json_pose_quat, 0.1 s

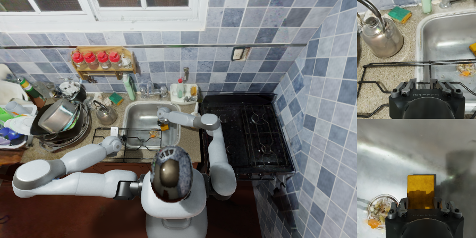R 564 103 33, 23 8 -97, 35 -94 1, 55. L 371 363 251, 56 12 -82, 0 -99 -14, 32. Camera -130 -22 1406, 47 0 -88, 0 -100 0
{"right": {"position": [0.564, 0.103, 0.033], "rotation": [0.019, -0.977, -0.175, -0.123], "gripper": 0.055}, "left": {"position": [0.371, 0.363, 0.251], "rotation": [0.068, -0.954, 0.018, -0.290], "gripper": 0.032}}

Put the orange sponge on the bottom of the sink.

{"right": {"position": [0.562, 0.103, 0.024], "rotation": [0.021, -0.978, -0.172, -0.120], "gripper": 0.044}}
